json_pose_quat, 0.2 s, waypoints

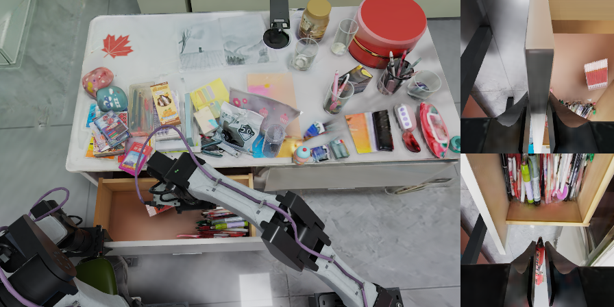R 280 87 492, 0 -3 -100, 100 -1 0, 10. L 200 395 395, 1 0 -100, 100 -3 1, 17. Camera 56 51 1362, 39 -2 -92, -6 -100 0
{"right": {"position": [0.280, 0.087, 0.492], "rotation": [0.010, 0.710, 0.704, -0.012], "gripper": 0.010}, "left": {"position": [0.200, 0.395, 0.395], "rotation": [0.006, 0.717, 0.697, 0.005], "gripper": 0.017}}

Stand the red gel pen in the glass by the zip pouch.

{"right": {"position": [0.268, 0.086, 0.525], "rotation": [0.002, 0.714, 0.700, -0.006], "gripper": 0.000}, "left": {"position": [0.194, 0.395, 0.395], "rotation": [0.003, 0.717, 0.697, -0.005], "gripper": 0.000}}
